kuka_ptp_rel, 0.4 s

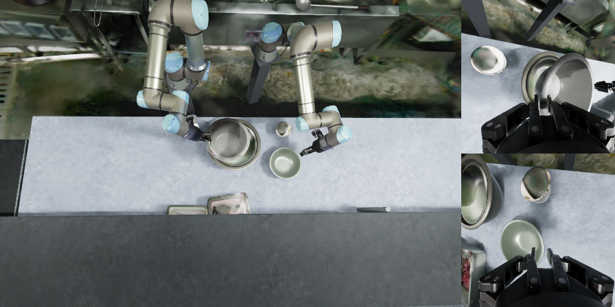R joints -99 -52 74 -116 -112 -9, -737 -231 123, 0 36 -93, 0 -93 -36, 31. L joints 242 -94 113 -105 -61 -9, -499 273 234, -18 -47 -86, -29 -81 50, 22. Camera -861 341 1600, 18 -11 -98, -35 -94 4

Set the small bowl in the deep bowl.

R: PTP_REL {A1 -0.24, A2 1.74, A3 0.28, A4 -2.12, A5 -0.06, A6 -0.24}
R: GRIP(31.4)
L: PTP_REL {A1 4.08, A2 0.48, A3 1.53, A4 -4.38, A5 0.14, A6 4.69}
L: GRIP(0.1)
